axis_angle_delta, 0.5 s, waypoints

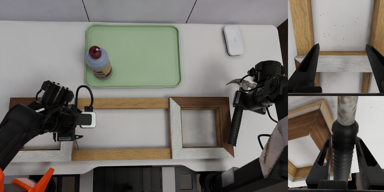R 279 -388 84, -1 1 -100, -32 -95 -1, 33. L 217 161 118, 0 -35 -94, -100 -1 0, 68. Camera 146 1 873, 21 -6 -98, -2 -100 6

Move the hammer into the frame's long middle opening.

right position: -1.6 8.0 -0.1; rotation: -0.02 0.04 -1.00 13.5; gripper: 0.0
left position: 0.0 0.0 0.0; gripper: 6.7
